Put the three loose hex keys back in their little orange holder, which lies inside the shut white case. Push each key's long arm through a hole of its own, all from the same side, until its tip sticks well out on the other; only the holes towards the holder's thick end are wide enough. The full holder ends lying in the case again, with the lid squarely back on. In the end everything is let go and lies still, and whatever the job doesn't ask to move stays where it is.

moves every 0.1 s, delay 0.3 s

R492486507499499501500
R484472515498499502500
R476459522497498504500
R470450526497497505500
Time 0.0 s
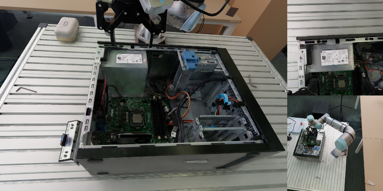C553 R497563334504600503600496500088

R476459521497498504500
R483471515498498503500
R490483509
R495491504
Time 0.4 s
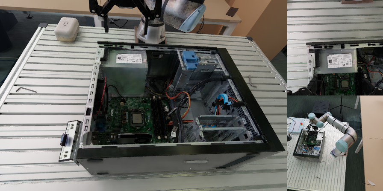C553 R492555338502600501600498502088

R498495502
R499497501
R499498500
hold
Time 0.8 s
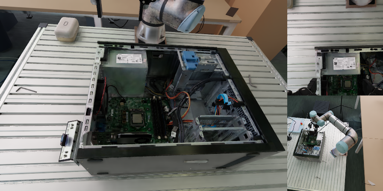C553 R489550341500600500600500503088

hold
hold
hold
hold
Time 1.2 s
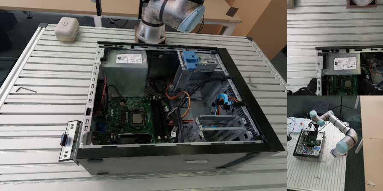C553 R489549341500600500600500503088

R496503500
R484509503
R464518507
R442529515
R419541525
R400551539
R387561557
R410549550
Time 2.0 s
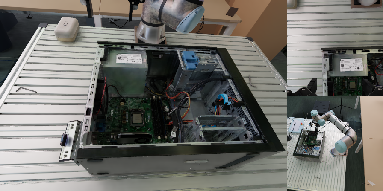C553 R481552342500600500600500503088

R407554565
R407559581
R428548568
R426554585
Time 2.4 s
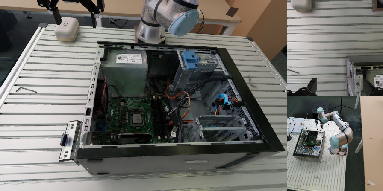C553 R457564352500600500600500503088

R431557600
R447546583
R451550597
R459552604
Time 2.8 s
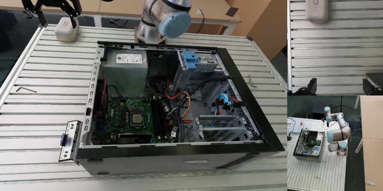C553 R437577370500600500600500503088

R465554613
R476543590
R484540587
R492536579
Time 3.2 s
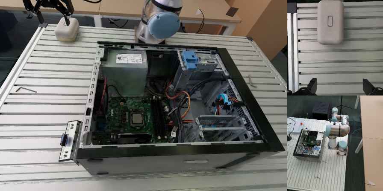C553 R423589393500600500600500503088

R496532571
R500525556
R501517538
R502511522
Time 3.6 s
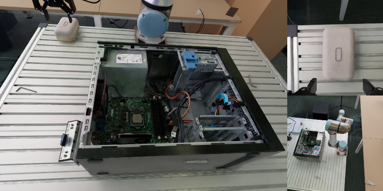C553 R418599415500600500600500503088

R502506511
R502504505
R501502502
R501502501
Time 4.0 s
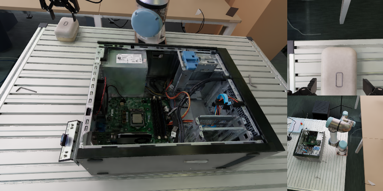C553 R418603426500600500600500503088

hold
hold
hold
hold
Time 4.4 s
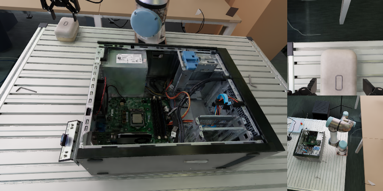C553 R418604427500600500600500503088

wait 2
R500504498
R499509497500501500500
R499512496
R499511496
R499512497
R499512498
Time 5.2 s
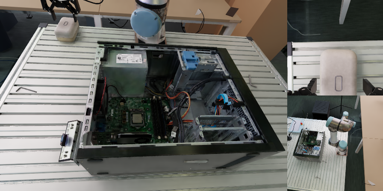C553 R418605427500600500600500503088

R500512499
R500512499
R500511499
R500510499
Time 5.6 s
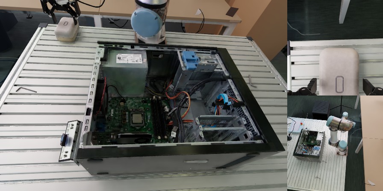C553 R418608426500600500600500502088

R500509500
R500508500
R500507500
R500506500
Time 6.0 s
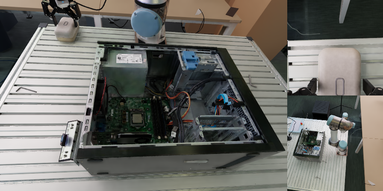C553 R418611426500600500600500502088

R500504500
R500503500
hold
R500501500500500500482
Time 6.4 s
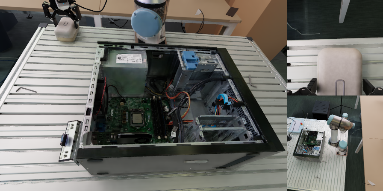C553 R418612426500600500600500502088

R500500500500500500482
R500500500500500500482
hold
R500500500500500499489
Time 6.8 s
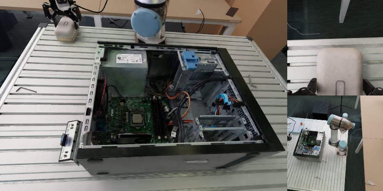C553 R418613426500600500600500502088

R500498500500500499489
R500498500500500500489
R500498500
R499498500
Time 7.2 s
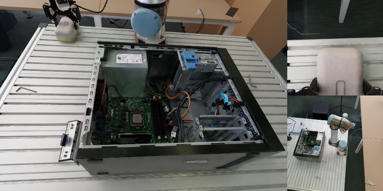C553 R418613426500600500600500502082

R499498500
hold
R499492500
R500485500
R500486500
R499488500
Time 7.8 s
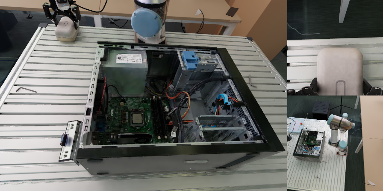C553 R418613426500600500600500502082

R499493500
R499496500
R499498500
hold
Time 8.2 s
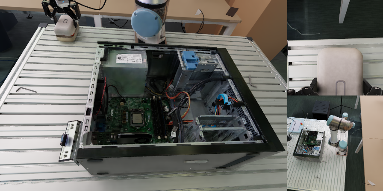C553 R418610426500600500600500502082

hold
hold
hold
R498500489
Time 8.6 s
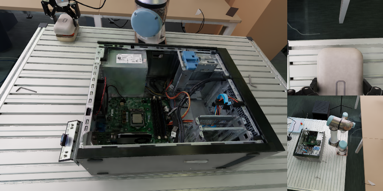C553 R418609425500600500600500502082

R495501461
R494502424
R498504390
R504504375
R506504399
R509504418
R508503448
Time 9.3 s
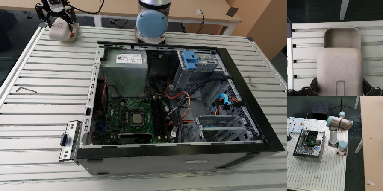C553 R416609410500600500600500502082

R506502469
R504502484
R502501493
R501501497
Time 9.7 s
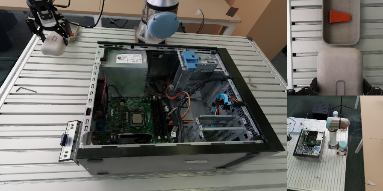C553 R418610389500600500600500502082

hold
hold
hold
hold
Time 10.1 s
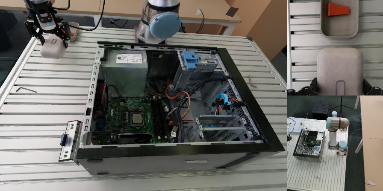C553 R418610386500600500600500502082

hold
R500506501
R500512501
R500518501
R501522501
R501523500
R501522500
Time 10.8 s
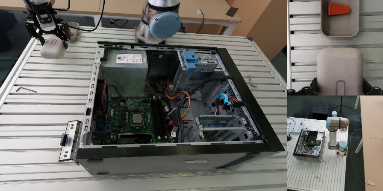C553 R418611386500600500600500502082

R501521500
R501517500
R501513500
R501509500
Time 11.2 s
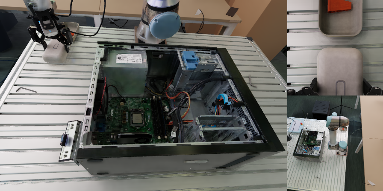C553 R418616386500600500600500502081

R501506500
R501504500500500500514
R501503500500500500506
R501502500500500500506
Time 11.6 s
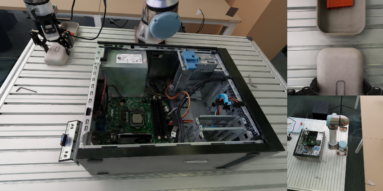C553 R418620386500600500600500502081

R501501500500500500506
R501501500500500499506
hold
hold
